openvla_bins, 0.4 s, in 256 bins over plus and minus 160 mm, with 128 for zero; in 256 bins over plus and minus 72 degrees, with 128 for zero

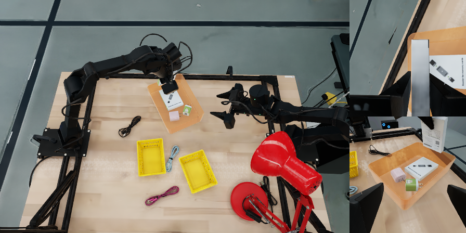R 175 -50 988, -85 -12 51, 35 -84 40, 79. L -32 -181 1037, 23 1 97, 39 91 -11, 16. Camera 1023, 0 -43 -90

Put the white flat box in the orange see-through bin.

128 128 128 128 128 128 254 129 146 161 128 128 128 2
